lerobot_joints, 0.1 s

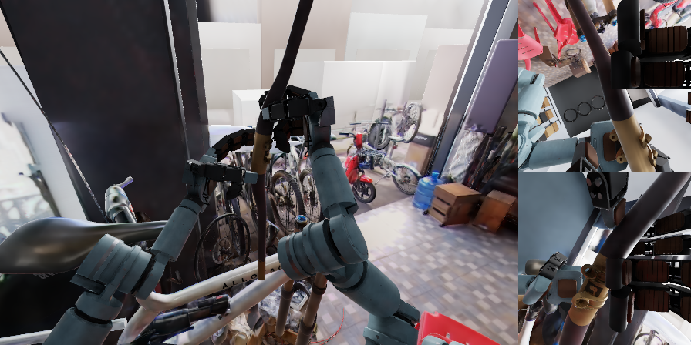R joints 150 -113 42 91 -62 -77 -57, 473 -136 1619, 32 95 -1, -95 32 0, 22, tips -68 -80 100, -75 -114 113, -52 -123 110, -14 -81 61, 5 -92 53. L joints -134 -107 -56 77 32 -13 63, 481 -117 1490, -42 -90 -11, 90 -43 3, 143, tips -81 48 121, -116 207 90, -91 219 86, -12 82 60, 8 92 53. Torso joints 371. Base. Head -15 25. Camera 43 -13 1697, 87 -23 -44, -26 -96 -1
{"right_j1.pos": 149.7, "right_j2.pos": -112.8, "right_j3.pos": 41.7, "right_j4.pos": 90.6, "right_j5.pos": -62.5, "right_j6.pos": -77.4, "right_j7.pos": -56.7, "right_grip.pos": 15, "right_thumb_x.pos": -68.1, "right_thumb_y.pos": -79.8, "right_thumb_z.pos": 100.1, "right_index_x.pos": -75.4, "right_index_y.pos": -114.5, "right_index_z.pos": 112.7, "right_middle_x.pos": -51.7, "right_middle_y.pos": -122.7, "right_middle_z.pos": 109.7, "right_ring_x.pos": -14.1, "right_ring_y.pos": -81.4, "right_ring_z.pos": 61.2, "right_little_x.pos": 5.4, "right_little_y.pos": -92.0, "right_little_z.pos": 53.2, "left_j1.pos": -134.0, "left_j2.pos": -106.5, "left_j3.pos": -56.5, "left_j4.pos": 77.2, "left_j5.pos": 32.4, "left_j6.pos": -13.3, "left_j7.pos": 63.2, "left_grip.pos": 97, "left_thumb_x.pos": -81.2, "left_thumb_y.pos": 47.8, "left_thumb_z.pos": 120.5, "left_index_x.pos": -116.2, "left_index_y.pos": 207.2, "left_index_z.pos": 90.0, "left_middle_x.pos": -90.6, "left_middle_y.pos": 219.1, "left_middle_z.pos": 85.8, "left_ring_x.pos": -12.0, "left_ring_y.pos": 81.8, "left_ring_z.pos": 59.9, "left_little_x.pos": 8.2, "left_little_y.pos": 91.7, "left_little_z.pos": 52.7, "t1.pos": 371.2, "forward.pos": 0.0, "left.pos": 0.0, "turn_left.pos": 0.0, "pan.pos": -15.0, "tilt.pos": 25.1}

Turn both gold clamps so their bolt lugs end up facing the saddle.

{"right_j1.pos": 149.7, "right_j2.pos": -112.8, "right_j3.pos": 41.7, "right_j4.pos": 90.6, "right_j5.pos": -62.5, "right_j6.pos": -77.4, "right_j7.pos": -56.7, "right_grip.pos": 0, "right_thumb_x.pos": -68.1, "right_thumb_y.pos": -79.6, "right_thumb_z.pos": 100.4, "right_index_x.pos": -75.6, "right_index_y.pos": -114.8, "right_index_z.pos": 112.8, "right_middle_x.pos": -51.4, "right_middle_y.pos": -121.9, "right_middle_z.pos": 109.3, "right_ring_x.pos": -14.1, "right_ring_y.pos": -81.6, "right_ring_z.pos": 61.5, "right_little_x.pos": 5.4, "right_little_y.pos": -91.8, "right_little_z.pos": 52.8, "left_j1.pos": -133.7, "left_j2.pos": -107.1, "left_j3.pos": -56.6, "left_j4.pos": 77.2, "left_j5.pos": 32.9, "left_j6.pos": -13.3, "left_j7.pos": 63.3, "left_grip.pos": 99, "left_thumb_x.pos": -80.5, "left_thumb_y.pos": 48.2, "left_thumb_z.pos": 120.4, "left_index_x.pos": -116.1, "left_index_y.pos": 207.0, "left_index_z.pos": 90.2, "left_middle_x.pos": -90.6, "left_middle_y.pos": 219.1, "left_middle_z.pos": 85.8, "left_ring_x.pos": -12.0, "left_ring_y.pos": 81.8, "left_ring_z.pos": 59.9, "left_little_x.pos": 8.2, "left_little_y.pos": 91.6, "left_little_z.pos": 52.5, "t1.pos": 371.2, "forward.pos": 0.0, "left.pos": 0.0, "turn_left.pos": 0.0, "pan.pos": -15.0, "tilt.pos": 25.2}
